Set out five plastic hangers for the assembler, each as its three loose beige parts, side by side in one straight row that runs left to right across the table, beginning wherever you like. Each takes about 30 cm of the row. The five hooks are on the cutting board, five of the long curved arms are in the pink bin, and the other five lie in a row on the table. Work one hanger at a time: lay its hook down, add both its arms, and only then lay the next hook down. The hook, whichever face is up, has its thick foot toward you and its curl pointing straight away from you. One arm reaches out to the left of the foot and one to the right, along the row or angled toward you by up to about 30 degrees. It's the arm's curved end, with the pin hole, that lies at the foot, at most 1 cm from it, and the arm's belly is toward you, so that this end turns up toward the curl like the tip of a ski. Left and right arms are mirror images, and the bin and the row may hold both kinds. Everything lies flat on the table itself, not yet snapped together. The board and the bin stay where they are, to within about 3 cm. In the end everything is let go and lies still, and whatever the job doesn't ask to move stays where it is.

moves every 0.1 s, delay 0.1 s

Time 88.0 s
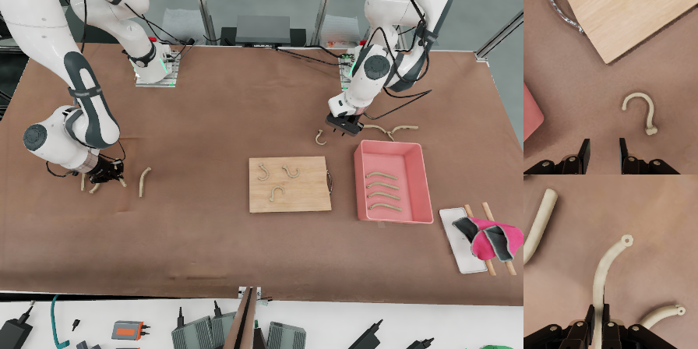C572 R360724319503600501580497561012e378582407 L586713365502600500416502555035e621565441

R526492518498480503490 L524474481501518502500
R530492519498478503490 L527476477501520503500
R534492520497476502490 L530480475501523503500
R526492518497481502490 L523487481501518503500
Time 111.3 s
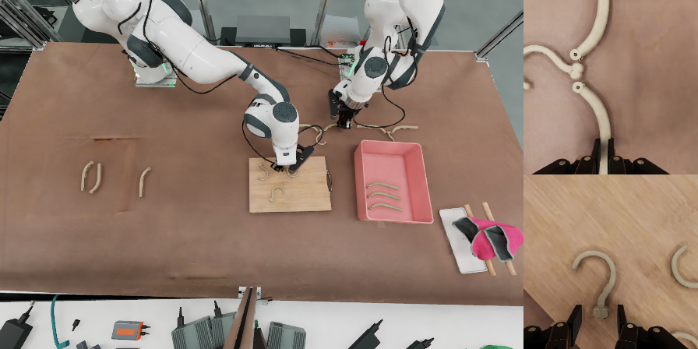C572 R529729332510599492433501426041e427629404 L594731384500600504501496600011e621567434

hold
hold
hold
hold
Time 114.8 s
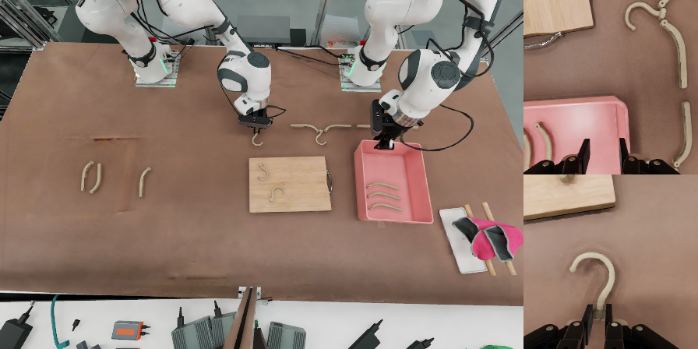C572 R498729374498599485401500515017e418589426 L617702344500600500515500599035e628565441

R486506514501504500490 L524526461502506500500
R489504511 L523529461501506500500
R492503509 L522531460500507500500
R493501508 L522531459500507500500
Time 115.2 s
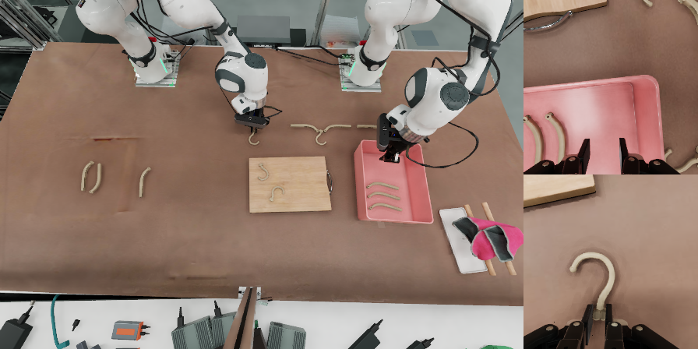C572 R496732377497599486402500520017e419589426 L623708334500600501519499598035e629568428

R494499507 L522531459500507500500
R495499507 L521530460500506500500
R495498507 L520528463499506500500
R496498507 L516523469499505500500
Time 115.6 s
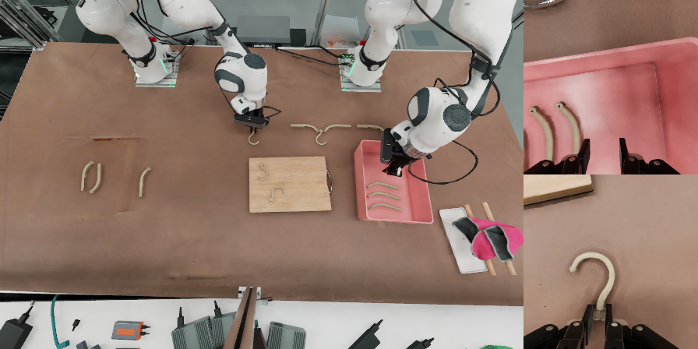C572 R495732377497599486402500520017e419589427 L629716324500600502523498597035e631573416

R496498506 L514519474499505500500
R496498506 L512515478499504500500
R496498506 L511512480499504501500
R496498505 L510510482499504501500
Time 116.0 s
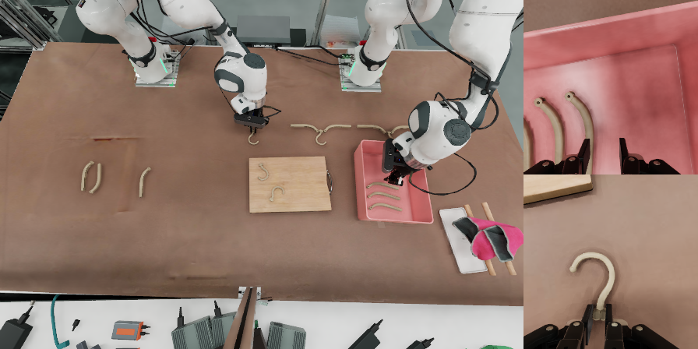C572 R495732378497599486402500520017e419589427 L632721318500600502525498597035e632578408

R497498504 L509508485499504501500
R498498502 L507507487499503501500
R499498500 L506507488499503501500
R501498498 L506507488499503501500
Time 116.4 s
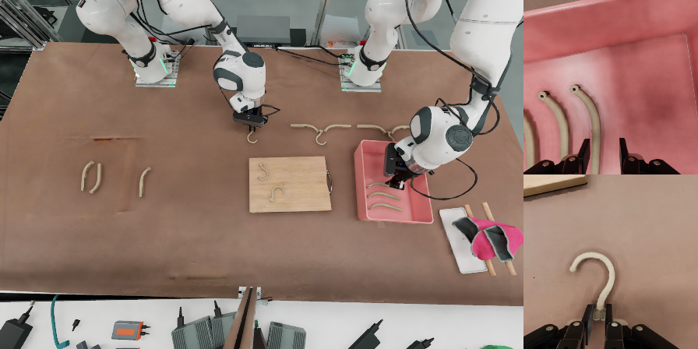C572 R494732379497599486402500520017e418588427 L634723315500600501526499596035e633580405

R501498497 L507508487499503500500
R502498497 L506507489499503500500
R501498497 L505505491499503500500
R501499497 L504504493499503501500
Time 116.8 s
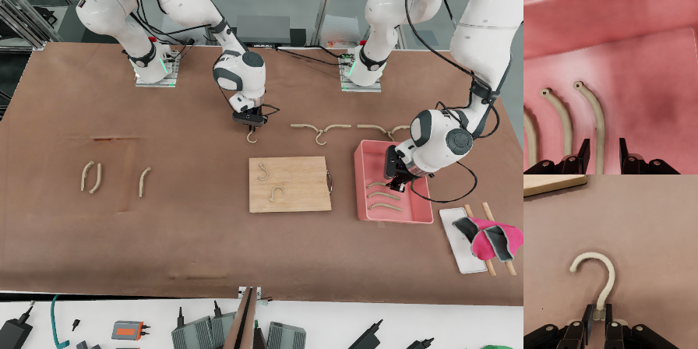C572 R494732379497599486402500520017e418588428 L634725313500600502527498596035e633581404

R501499498 L504502494499503501500
R500500498 L504502494
R500500498 L504501495
R500500498 L502502495
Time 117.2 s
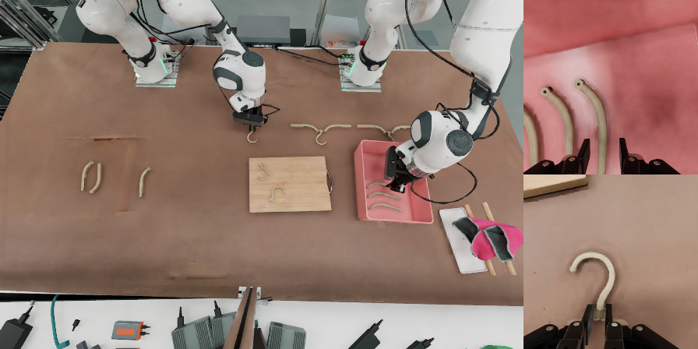C572 R494732379497599486402500520017e418588428 L635725313501600501528499596035e633582403

L500502497
L498501498
L497500499
L498500500
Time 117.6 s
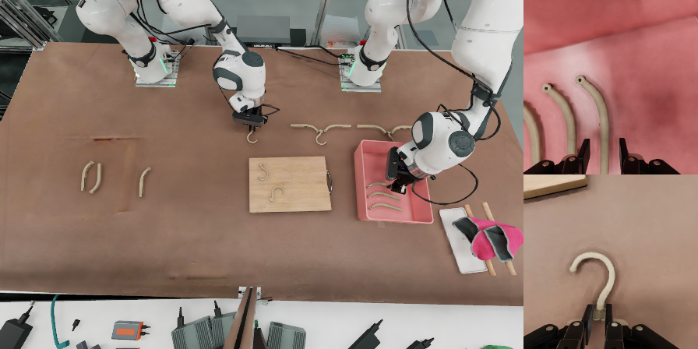C572 R494732379497599486402500521017e418588428 L636726312500600501529499596035e634582402

hold
hold
hold
hold
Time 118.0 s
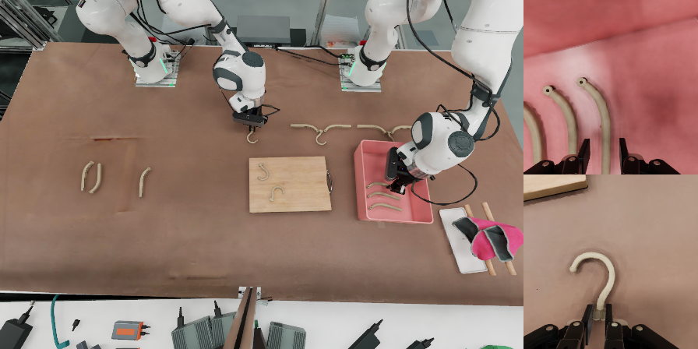C572 R494732379497599486402500520017e418588428 L635726312500600501530500596035e634582402

hold
L499503502
R501501501 L497506503500499500500
R501501501 L496509503
R501501501 L496511503
L496509503
L497509502
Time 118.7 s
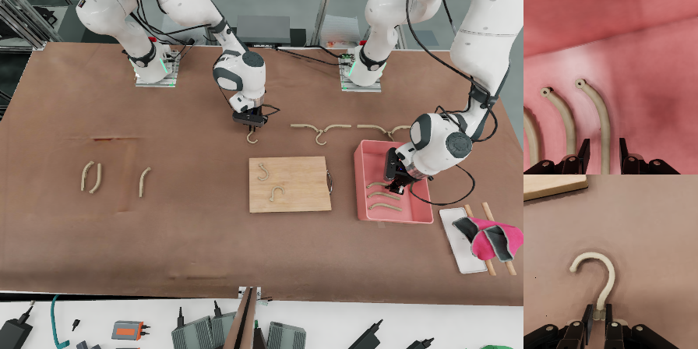C572 R494732379497599486402500520017e418588428 L635728312499600501530500595035e634583401

L498508502
L498508502
L498508501
L499506501
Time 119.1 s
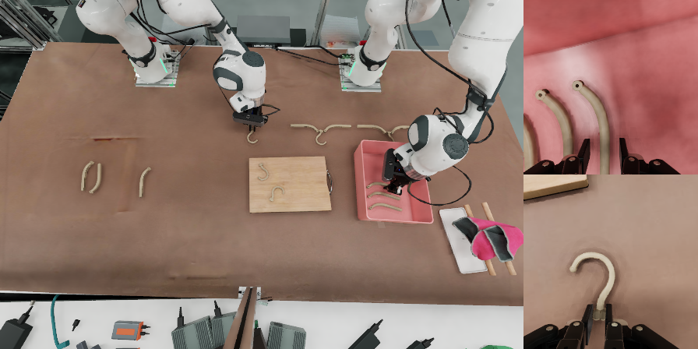C572 R494732379497599486402500520017e418588428 L635730312499600501530500595035e634584400

L499505501
L499503501
L499502501
hold
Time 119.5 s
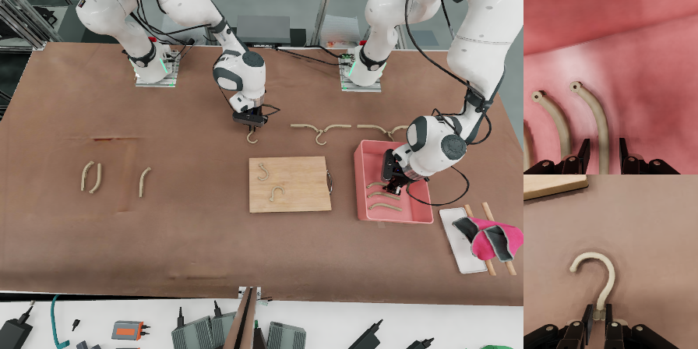C572 R494732379497599486402500520017e418588427 L635731312499600501530500595035e635585399

hold
hold
R501502500500501500530 L499501501500498499465
R501502500500501500530 L499501501500499499465
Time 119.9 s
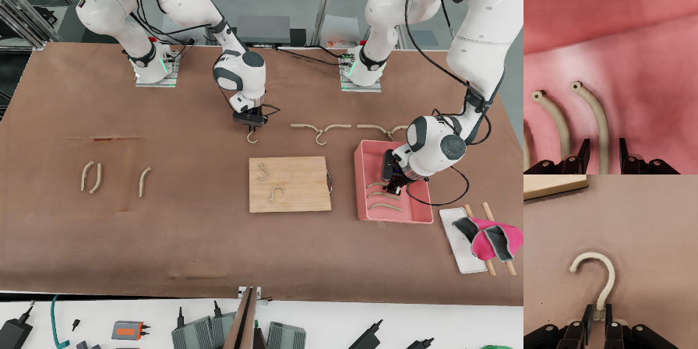C572 R494732379497599486402500520017e418588427 L635732312499600501529500596034e634585399

R501500500500501500530 L499500501500499499467
R501499500500501500521 L500499501500500500484
R501496500500501500509 L501497501500500500489
R500494500 L502494501500500500489
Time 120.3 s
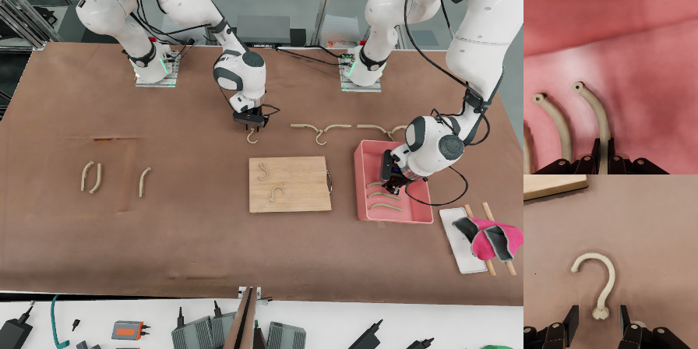C572 R494731379497599486402500520048e418588427 L634732312500600501528500596011e634585399

R496489498 L501487501500500500489
R491484496500500500500 L500480502
R482478492501499500500 L497468504
R473473488501498500500 L494457506
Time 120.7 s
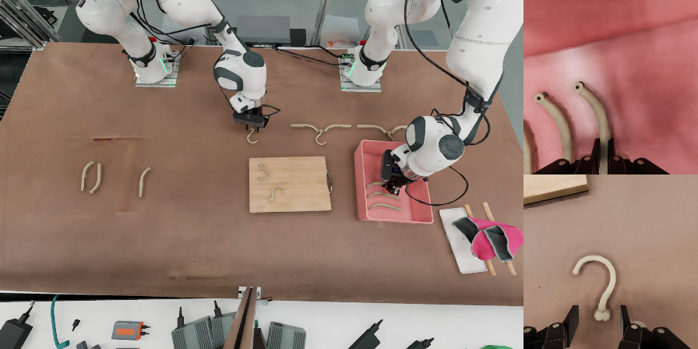C572 R494730378497599487402499521048e417587427 L634731312500600500528500596011e634584400

R463473485501497499488 L490447511501499500490
R455476485501496499488 L486442517
R449482487501496499488 L483441521
R448487488501496499500 L482442524
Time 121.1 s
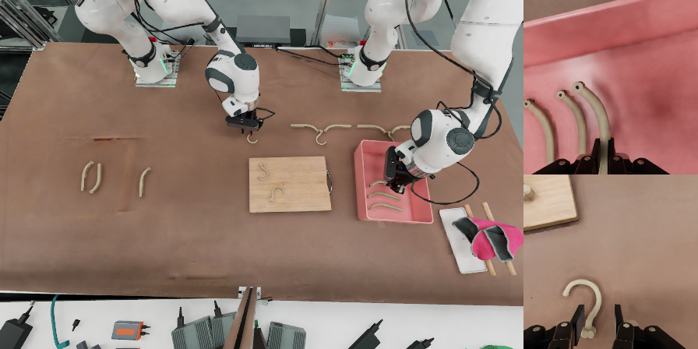C572 R487725370496599488402499519036e412584426 L632720310501600499528501596011e633580405

R450490489501496498500 L478447527502498501490
R452492489501496498500 L475452529502497501490
R453492488501496497500 L467465534502497502490
R454492488501496497500 L461476537502497502490
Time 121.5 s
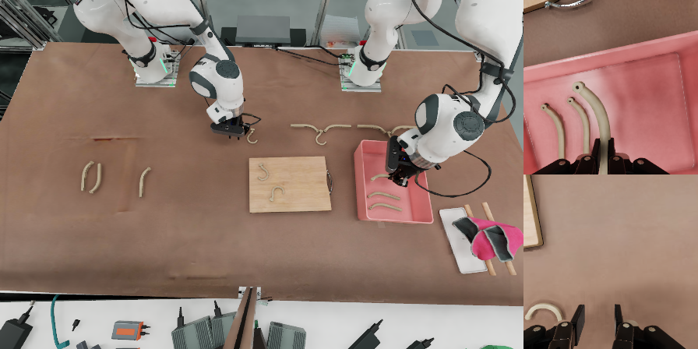C572 R473725364496599490401497516035e406581424 L627707314502600499527501596011e631574414

R454492487500496497500 L457485540502497502490
R454491487500496497500 L456490540502496502490
R455491488500496497500 L457491539502496502490
R455491488500496497500 L458490538501496502490
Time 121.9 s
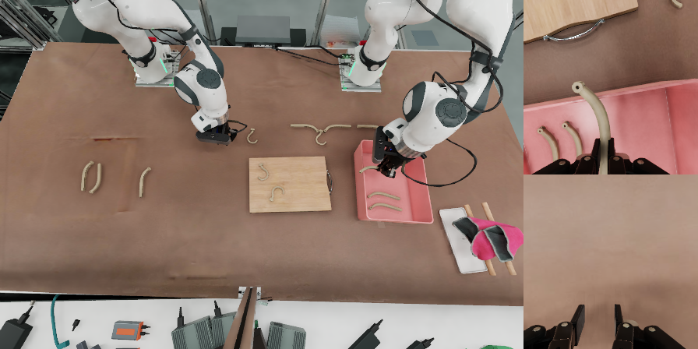C572 R460725357496600492401497512035e400579422 L615704321502600499524500597011e628571421

R456491488500496497500 L459490537501497502490
R456491487499496498500 L460489536501497502490
R456491487499496498500 L460489535500496502490
R457491487499496498500 L460489535500496502490
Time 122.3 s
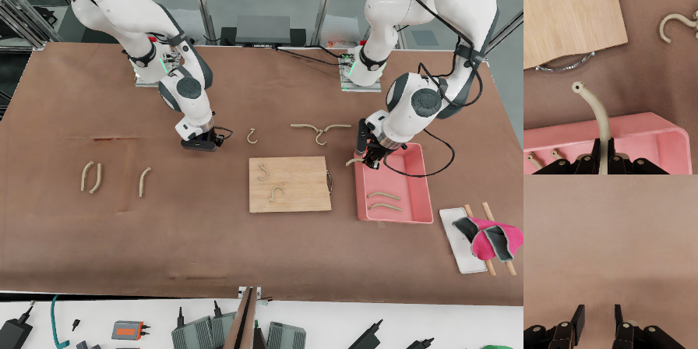C572 R448725351497600494400498509035e395578421 L602704329502600500522499598011e625569425

R457492487499496497500 L460490535500496502490
R457492487499496497500 L460491535500497502490
R456492486499496498500 L461494534500497502490
R456492486499496498500 L461497533500496502490
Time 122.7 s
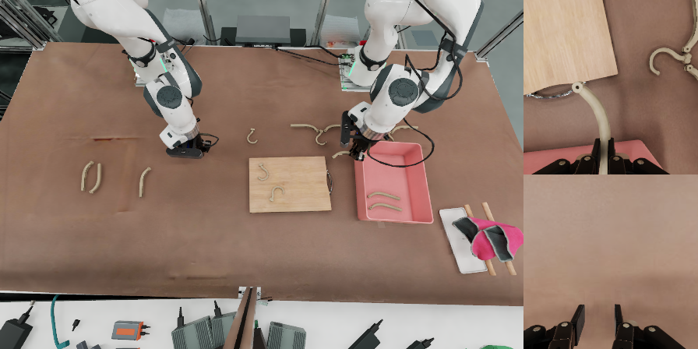C572 R436725344498600495400498505035e391578419 L590704337502600501519499598011e623568428

R457491486499496498500 L462500532500496502490
R457491486499496498500 L462503532500496502490
R457491486499496499500 L462504531500497502490
R458491485499496499500 L463505531500497502490
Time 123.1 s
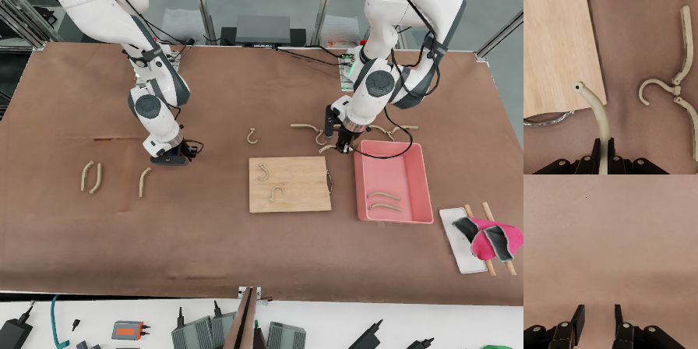C572 R423725338499600497400499502035e386578417 L578706345502600501516499599011e620568430

R458491484499496499500 L463506530500497502490
R459491483500496499500 L462508529500497502490
R458491481500497500500 L462510528500497501490
R458492481500497500500 L462511527500497501490
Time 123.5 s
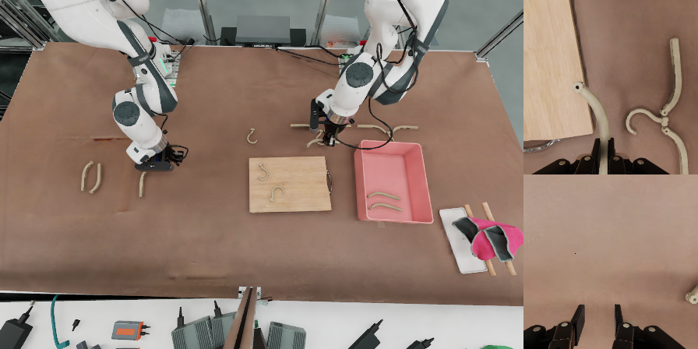C572 R410724333500600497400500498035e382578415 L567708353501600500513500599011e618568431

R459494480500497500500 L462513526501497501490
R459496479501496500500 L462514524501497500490
R459497478501496501500 L462515523
R459499477501496501500 L461514522500498500490
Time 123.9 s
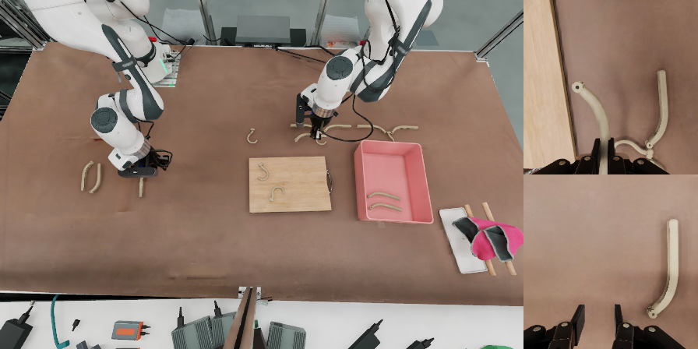C572 R398722327501600498400500495035e378578414 L555712361500600500509500600011e615569430

R459504476501496501500 L458514521501498501490
R459507476501497500500 L457513520501497501490
R462512477502497500500 L457513520
R465516479502497500500 L457513519501498500490
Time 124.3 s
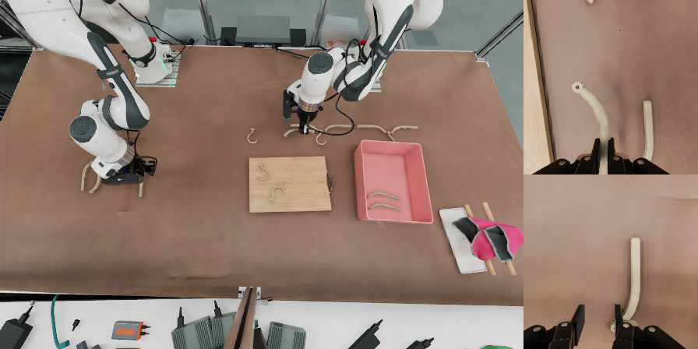C572 R386722321500600499400500491035e374580411 L545716369500600500507500600011e611571427

R472516482 L456513519501498500490
R478515484 L456513519501497500490
R486510489 L456514519
R492506493 L458515519501498500490
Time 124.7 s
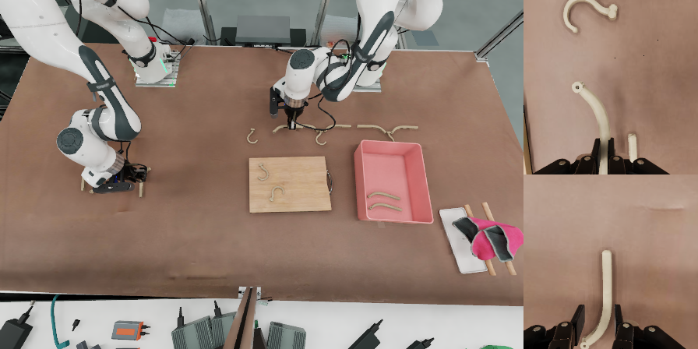C572 R378726316501600500401501490035e372583406 L533720376500600499504501600011e606573424

R496502497 L468512512
R497500498 L472512509501498500490
R497499499 L476512506
R497499499 L479511504
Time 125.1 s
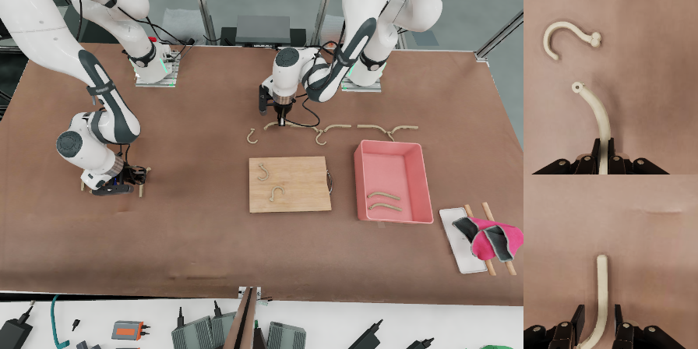C572 R377727315501600501401501490035e371584404 L524723382500600500502500600011e600577421

R497500500 L481511503
R498500500 L484511502
L487510500
L489508499
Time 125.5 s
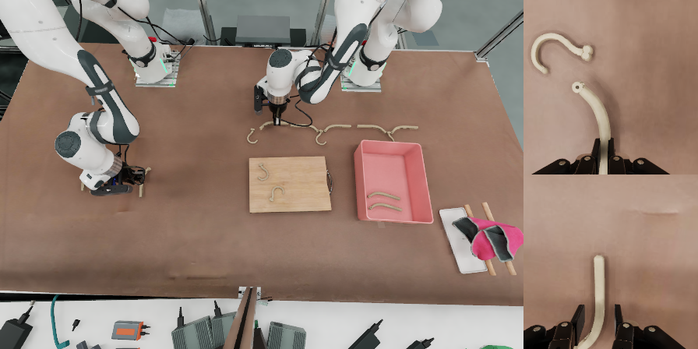C572 R376727315501600500401501489035e371584404 L520727384500600500502500600011e597579419

L491508497500499501490
L492507497
L493507497
L493506497
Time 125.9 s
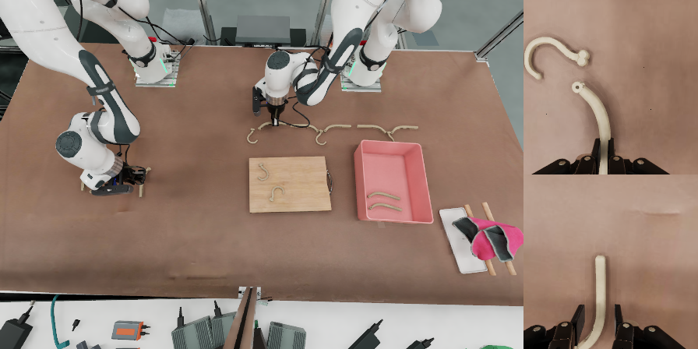C572 R377727315500600500401500489035e372584404 L518729385500600500501500600011e596581418

L493506497
L493504496
L494502496
L495500496
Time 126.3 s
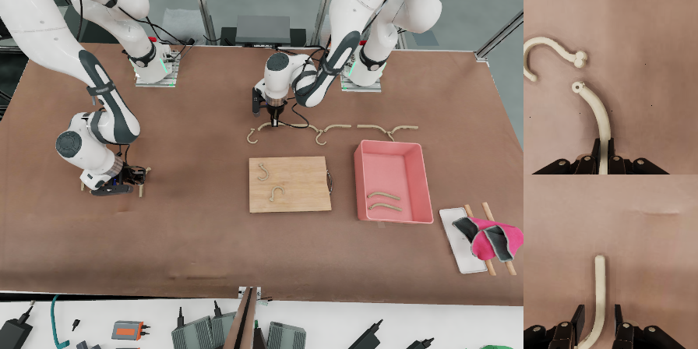C572 R376727315500600500401500489035e372584404 L518731386500600501501499600011e595582417

L495499495
L496499495
L496499496
L497500497
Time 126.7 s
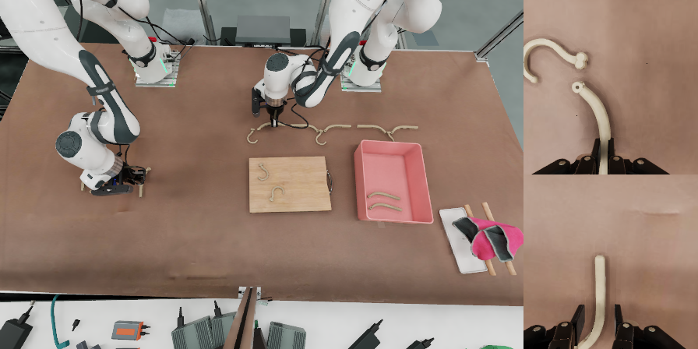C572 R376727315500600500401500489035e372584404 L517731385499600500501500600011e594582417

L498500498
hold
hold
hold
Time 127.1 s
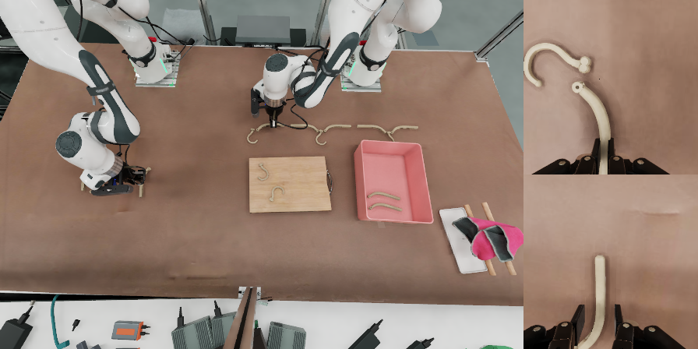C572 R376727315500600500401500489035e372584404 L516731384499600500501500600011e594582416

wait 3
R500503499 L500500502
R500507498 L498500503
R500510498 L496501503
R500512497 L496502503
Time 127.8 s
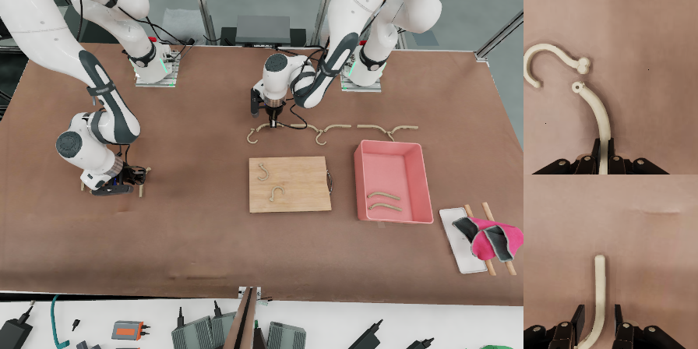C572 R376728315500600501401500489035e372585404 L516731385499600500501500600011e594583416

R501509495 L497503502
R501509494 L498504501
R501508493 L499504501
R501509493 L499503500
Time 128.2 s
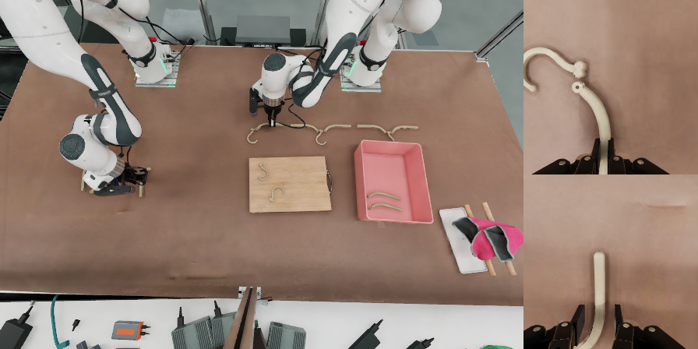C572 R376730316500600502401500489035e372586403 L515732386499600500501500600011e593583416

R501509492 L499502500
R501508492
R501507492
R501505492
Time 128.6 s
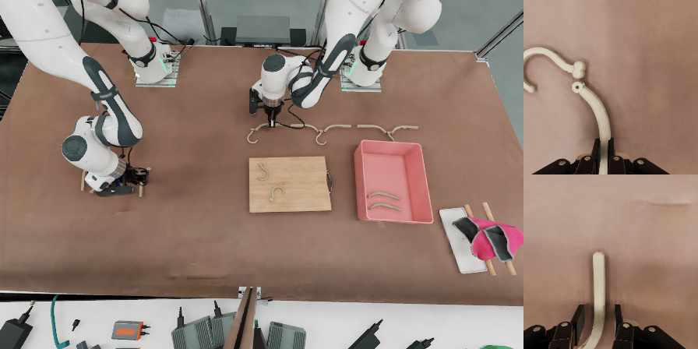C572 R376732316500600503401500489035e372587402 L515732386500600500501500600011e593583416

R501503492
R501502492
R501501493
R501502494
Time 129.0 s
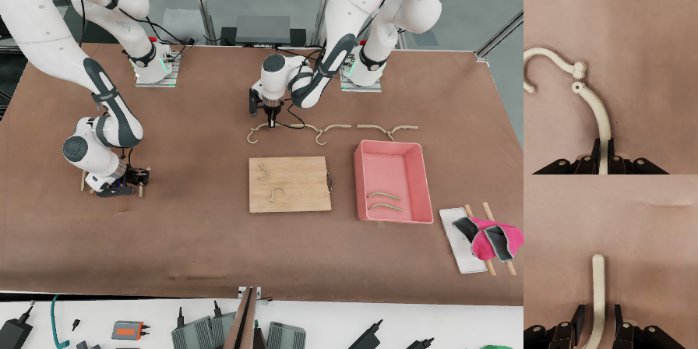C572 R376733315500600502401500489035e372587401 L515732386500600500501500600011e593583416

R501502497
R500501498
hold
hold
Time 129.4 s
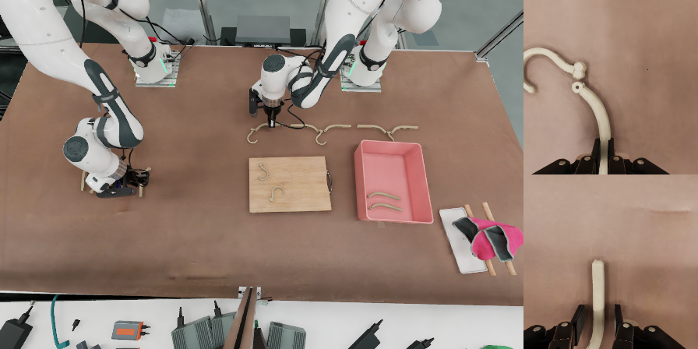C572 R376733314500600500401500489035e372588401 L515732386500600500501500600011e593584416

hold
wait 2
R500500501500500500465 L500500500500500499530
R500500501500500500465 L500500500500500499530
R500500501500500500466 L500499500500500500530
